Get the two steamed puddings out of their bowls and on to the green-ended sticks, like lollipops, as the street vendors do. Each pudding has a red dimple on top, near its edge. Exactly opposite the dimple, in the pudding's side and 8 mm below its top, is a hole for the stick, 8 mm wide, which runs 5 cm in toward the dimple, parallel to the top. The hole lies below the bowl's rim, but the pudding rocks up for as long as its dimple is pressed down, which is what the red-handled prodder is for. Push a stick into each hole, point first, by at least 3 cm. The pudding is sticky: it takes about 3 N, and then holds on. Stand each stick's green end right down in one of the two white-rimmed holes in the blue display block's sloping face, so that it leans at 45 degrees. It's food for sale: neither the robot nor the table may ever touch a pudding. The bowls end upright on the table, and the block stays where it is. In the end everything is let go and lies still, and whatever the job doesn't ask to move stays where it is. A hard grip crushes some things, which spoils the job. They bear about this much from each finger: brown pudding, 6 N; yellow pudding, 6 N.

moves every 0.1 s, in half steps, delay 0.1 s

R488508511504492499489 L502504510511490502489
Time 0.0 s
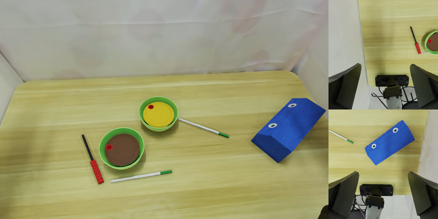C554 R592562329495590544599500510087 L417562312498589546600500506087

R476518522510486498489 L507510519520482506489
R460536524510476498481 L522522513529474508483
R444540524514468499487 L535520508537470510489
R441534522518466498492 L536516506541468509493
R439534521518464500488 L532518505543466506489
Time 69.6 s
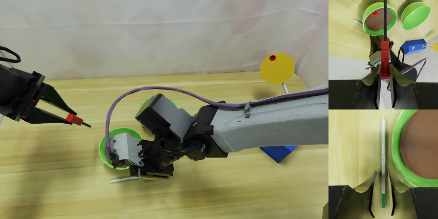C554 R492635294441580490483500599017 L459588305543588519539462584014

hold
hold
hold
hold
R500500500500500498483
R500500500500500498483
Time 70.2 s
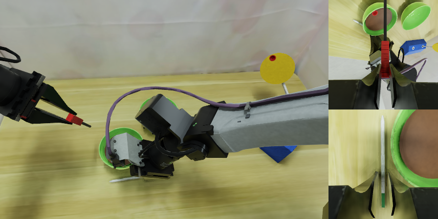C554 R492635294441580491483499599012 L459588305543588519539462584014

R501502498500500498492
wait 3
R506496492497500497496
R513490485497500495496
R517472475496500493496
R521452468496500491496
R526428471493500489496
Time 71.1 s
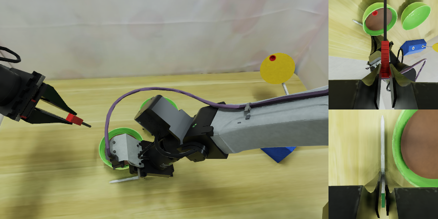C554 R493635293443581490483500599005 L459588305543588519539462584014

R523408482494504491496
R525400500489510490496
R538404505486516485496
R555420508478522474496
R571432512474528467496
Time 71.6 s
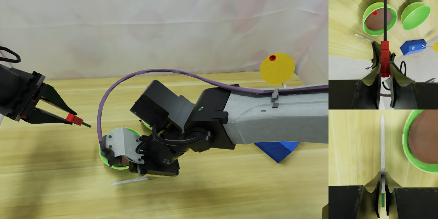C554 R496623290449585487485506599005 L459588305543588519539462584014

R574438516471530464496
R573446514468530460496
R563456516468530460496 L513498493500498500490
R559468517466530461496 L523494484
R555476514469526464496 L538498470
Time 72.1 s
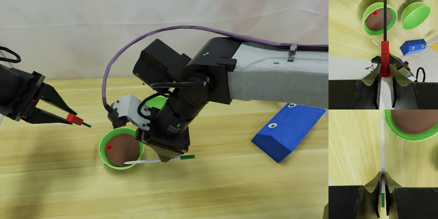C554 R503612297462591484504519598005 L459588305543588519539463584014

R549478509472522470496 L543500463
R540480503478518474496 L539504464
R535482500481514480496 L529504475502494501490
R528484497484512483496 L520506487502494501490
R528486504484512483496 L515510492503494503490
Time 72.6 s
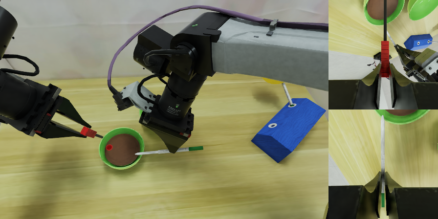C554 R507610301472593478518528594005 L467588298544588517541464584014

R526486506484514483496 L511512495505494503490
R525486511484514483496 L511512493505496503490
R527488508484514483496 L511510495506496501490
R526486504484514485496 L510508498506496501490
R527486502484514483496 L506506501506496501490
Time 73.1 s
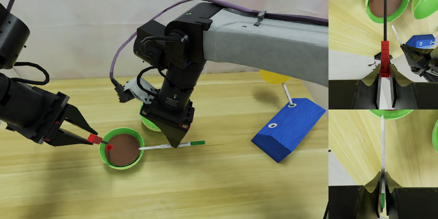C554 R508609304476594474525531592005 L470590296543589516541465584014

R529486501483514481496 L503502503506496501490
R527488500486510485496 L499500504506496501490
R526490496487508487496 L499502504506496501490
R525490492489506490496 L499502502506496501490
R521488493492506492496 L499502502507496503490
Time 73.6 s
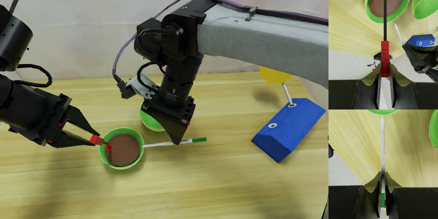C554 R510609305480594471530534589005 L471591296543589517540464584014

R519490493492506492496 L500500502504498501490
R519490493492506492496
R518490496492504494496
R511494495495502495496
R507498494
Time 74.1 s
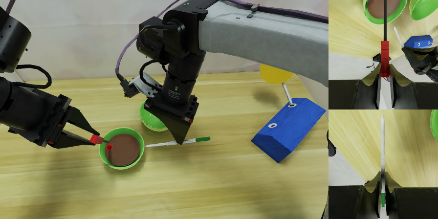C554 R512607305482594470533535588005 L471591296543588520539462584014

R501500496
hold
hold
hold
hold
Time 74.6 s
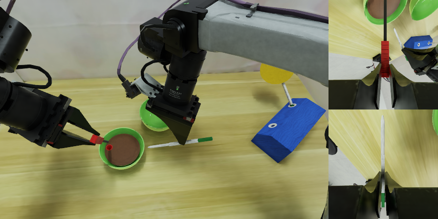C554 R513607304483593468534536587005 L471591296543588520539462584014

hold
L501508504496500501490
L502514508492500502490
L503526514486500503490
L504534518481500505490
L505530519482500504490
L505522519486500503490
R494502499 L505510521492500502490
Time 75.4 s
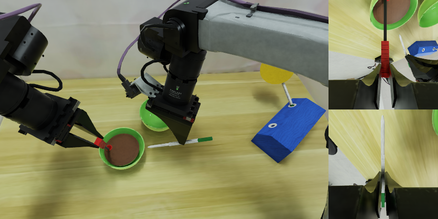C554 R513607305483593468534535587005 L471597297541591510540473587014

R490504500 L507506521492502502490
R484506502500498502496 L507506519494502501490
R482510504 L506506515494502501490
R480510503 L505506511494502501490
R482508502 L505504511494502501490
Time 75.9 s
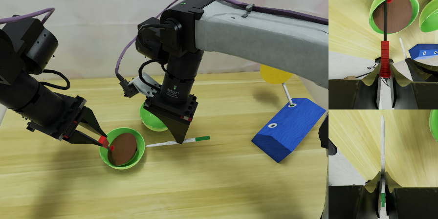C554 R511608305483593468534535587005 L472600300540592506541477588014

R482508502 L505506511494502501490
R486504501 L504502509
R489504498 L502498510
R491502498 L502494508
R493502497 L502494508
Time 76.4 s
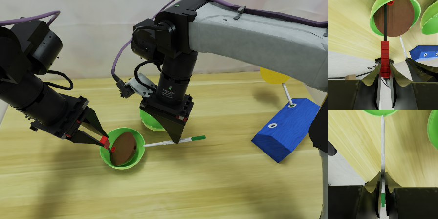C554 R509609306483593468533535587005 L472601300539592503541479589014

R493502497 L502494508
R493502497 L502494508
R493502497 L501496506
R496502499 L500496502
R496502501
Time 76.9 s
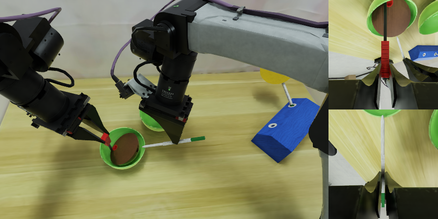C554 R509609306484593468533535587005 L473601302539592504541479589014

R497502503
R497502503
L499502496
L499502496
L499502496
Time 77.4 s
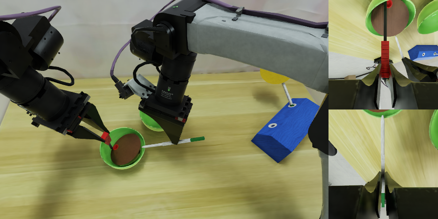C554 R509609306483593468533536587005 L473600302540592504541478588014

L499502496
L501502496
L501502496
hold
R506496501
R510494500
R509492496499506502496 L499498496
R508490490497512503496 L499496494502500500490
R507492486495518503496 L498490490504500499490
R503486485495522505496 L497484488506500499490
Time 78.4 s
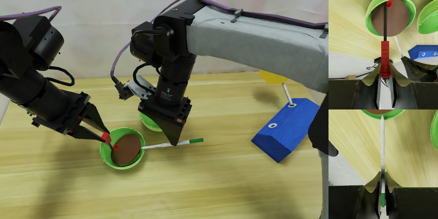C554 R509610305483593467535537586005 L473600302539592504542478588014

R501478485496524507496 L496478484510500498490
R499474486498524509496 L496474482512500497490
R502476483497524507496 L496474482512500497490
R502476483497524507496 L495480481510498498490
R502476483497522507496 L494484485508498498490
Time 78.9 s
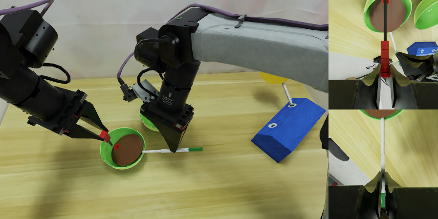C554 R508612302478591465545541579005 L473597301541591509541473587014

R502476483497522507496 L495486489508498498490
R502478483497520507496 L497490495506498499490
R504478481497520507496 L497492497
R504478483497516505496 L497492497
R503478487499514504496 L498496499
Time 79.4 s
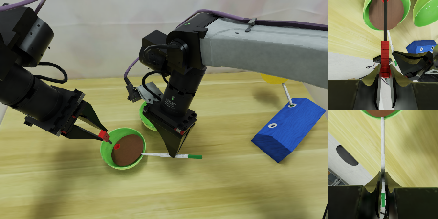C554 R508611299473590465554544572005 L473595301541591511541471586014

R502478489499512506496 L498498500502498500490
R504480491501510506496 L498500500
R504480493501506506496 L499500502500498500490
R505480495503504505496
R505480495
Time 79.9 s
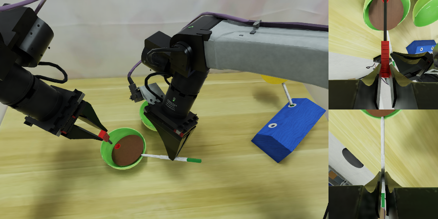C554 R508611297471589465558546568005 L473595301541591511541471586014

R505480495
R505480497
R502486500
R502496500
hold
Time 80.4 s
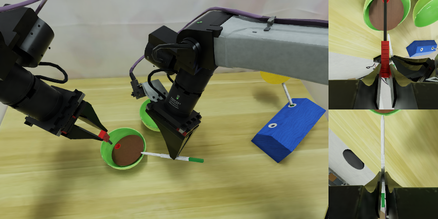C554 R508608297469589466557546568005 L473595301541591510541471586014

R502504500
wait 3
L502500501
L505502503500502500490
L509504504498504500490
L514506507496506501490
L518508508494506501490
L519508510496508501490
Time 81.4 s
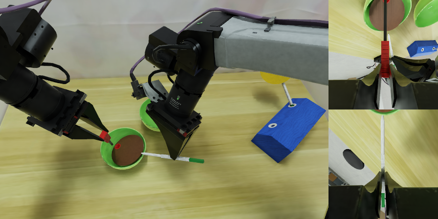C554 R508609297469589466557546568005 L473596301541591509542473586014

L516506507496506501490
L512506507
L510506508496504501490
L508506508
L508506508
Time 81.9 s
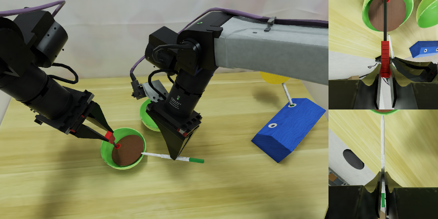C554 R508609297469589466557546568005 L475598301540591505545476586014

L508506506496502501490
R499500502498506499496 L506506509
R499500502495510497496 L504508509
R496500501493514497496 L502506510496500501490
R495498497493516496496 L502506510
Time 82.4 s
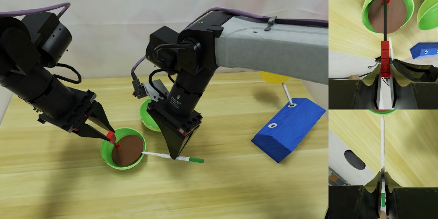C554 R508608297468589466559546566005 L475599302540592503545478587014

R495500495493514497496 L500506510
R494500493493512497496 L500506508
R495500495496508499496 L500504508498498500490
R495496497496506501496 L500506508
R496496499 L500504508
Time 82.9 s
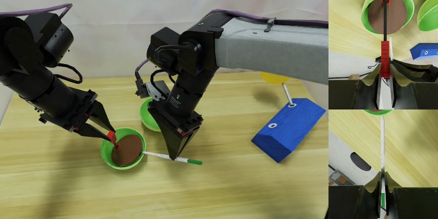C554 R508609297468588466565547560005 L476600303539592502545479587014

R498498499 L500504508
L500504508
L500504508
L500502508
L499502506
